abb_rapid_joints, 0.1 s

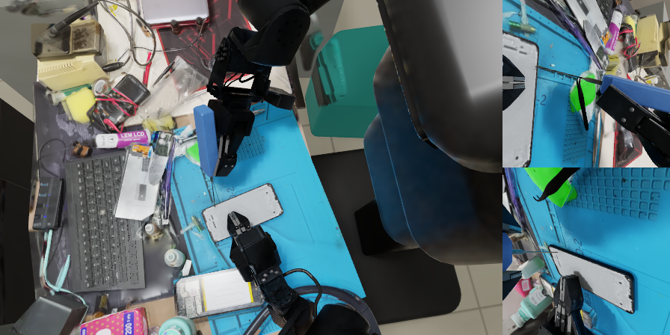R joints 31 -34 9 -120 136 -41 -17, 257 -126 85, 39 69 -61, -44 72 54, 39. L joints 15 27 -40 -97 -5 5 -25, 237 -21 27, 30 -80 -51, -94 -34 -2, 1. Camera 223 97 840, -4 -26 -96, -99 16 0
T_ROB_R: MoveAbsJ [30.5,-34.4,9.2,-119.7,135.8,-40.5,-16.5], vmax, fine, tool0;
T_ROB_R: g_MoveTo 38.7;
T_ROB_L: MoveAbsJ [15.1,27.4,-40.2,-96.8,-5.2,4.5,-25.0], vmax, fine, tool0;
T_ROB_L: g_MoveTo 1.3;

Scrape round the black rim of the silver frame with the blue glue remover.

T_ROB_R: MoveAbsJ [33.4,-35.1,8.6,-120.8,136.2,-39.1,-16.8], vmax, fine, tool0;
T_ROB_R: g_MoveTo 0.0;
T_ROB_L: MoveAbsJ [15.2,27.6,-40.2,-95.9,-5.3,5.5,-25.2], vmax, fine, tool0;
T_ROB_L: g_MoveTo 1.7;
